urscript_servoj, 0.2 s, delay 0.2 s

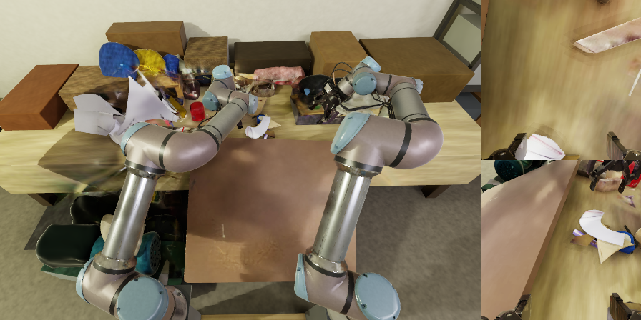R joints 69 -48 59 -87 -59 51, 762 -309 161, 0 55 -84, 97 22 14, 88. L joints 67 -35 48 -111 -99 53, 831 52 74, 7 -20 -98, 97 25 1, 88. Camera -108 36 922, 63 1 -78, -1 -100 -2
servoj([1.2049, -0.8418, 1.0300, -1.5272, -1.0286, 0.8893]) # right
rq_move(0) # right
servoj([1.1688, -0.6144, 0.8427, -1.9368, -1.7248, 0.9246]) # left
rq_move(0) # left

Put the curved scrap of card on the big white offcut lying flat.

servoj([1.0821, -0.5661, 0.7604, -1.8713, -1.7409, 1.0256]) # left
